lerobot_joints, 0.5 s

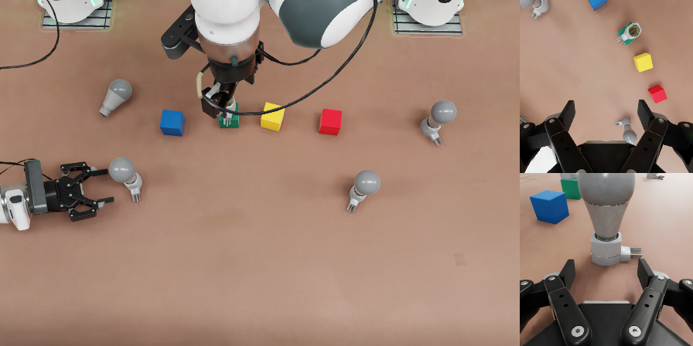R joints -19 56 16 -91 50 99 -145, 559 -346 32, -29 91 -30, 95 31 0, 73. L joints -25 38 -38 -62 23 94 66, 476 -20 334, 0 0 -100, -81 58 0, 83. Camera 859 22 1042, -31 0 -95, 0 100 1
{"right_j1.pos": -19.1, "right_j2.pos": 56.4, "right_j3.pos": 16.3, "right_j4.pos": -90.8, "right_j5.pos": 49.8, "right_j6.pos": 99.0, "right_j7.pos": -144.8, "right_grip.pos": 83, "left_j1.pos": -25.3, "left_j2.pos": 38.1, "left_j3.pos": -37.7, "left_j4.pos": -61.8, "left_j5.pos": 22.5, "left_j6.pos": 93.7, "left_j7.pos": 66.3, "left_grip.pos": 95}

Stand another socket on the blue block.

{"right_j1.pos": -17.2, "right_j2.pos": 54.4, "right_j3.pos": 19.3, "right_j4.pos": -96.2, "right_j5.pos": 52.4, "right_j6.pos": 104.1, "right_j7.pos": -145.1, "right_grip.pos": 76, "left_j1.pos": -25.3, "left_j2.pos": 38.1, "left_j3.pos": -37.7, "left_j4.pos": -61.8, "left_j5.pos": 22.5, "left_j6.pos": 93.5, "left_j7.pos": 66.3, "left_grip.pos": 95}
